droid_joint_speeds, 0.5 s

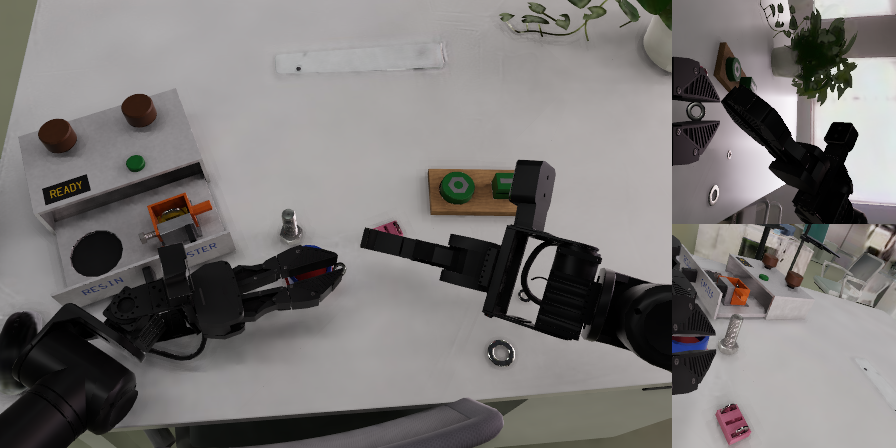R joints -31 -58 56 -116 -115 9 -17, 473 -41 96, 51 71 -48, 16 -63 -76, 14. L joints -29 45 -59 -81 46 -22 -41, 442 20 86, 25 -96 -9, -97 -25 0, 18. Camera 147 37 767, 47 -4 -88, -8 -100 0

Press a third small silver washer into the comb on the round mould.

[0.15, -0.04, -0.04, -0.01, -0.09, -0.12, 0.27, 0.87, 0.00, 0.00, 0.00, 0.00, 0.00, 0.00, 0.00, 1.00]
